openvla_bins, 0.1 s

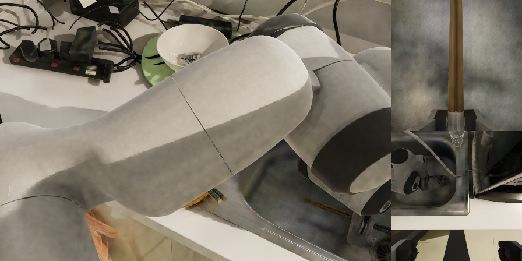R 448 66 458, 1 63 77, 86 39 -32, 78. L 363 195 1024, -1 68 74, 41 -67 62, 14. Camera 733, 1 -67 -74

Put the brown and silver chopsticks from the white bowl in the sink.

128 128 128 128 128 128 255 126 128 129 128 129 130 29
